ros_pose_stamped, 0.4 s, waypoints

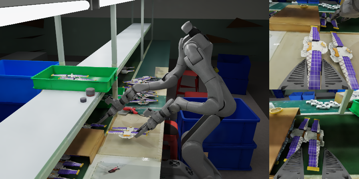R 649 -46 64, 72 4 -70, 0 -100 -6, 70. L 334 113 63, 71 -1 -71, 1 -100 2, 48. Camera 104 1778 1013, 14 -93 -34, -99 -15 0
right_pose: {position: {x: 0.6488, y: -0.0457, z: 0.0644}, orientation: {x: -0.921, y: 0.010, z: -0.389, w: 0.027}}
right_gripper: {position: 0.0695}
left_pose: {position: {x: 0.3344, y: 0.1134, z: 0.0627}, orientation: {x: 0.923, y: 0.008, z: 0.384, w: 0.010}}
left_gripper: {position: 0.0480}

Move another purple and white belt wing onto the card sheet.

right_pose: {position: {x: 0.6562, y: -0.0448, z: 0.0627}, orientation: {x: -0.920, y: 0.035, z: -0.389, w: 0.013}}
right_gripper: {position: 0.0699}
left_pose: {position: {x: 0.3346, y: 0.1129, z: 0.0636}, orientation: {x: 0.923, y: 0.008, z: 0.384, w: 0.011}}
left_gripper: {position: 0.0051}
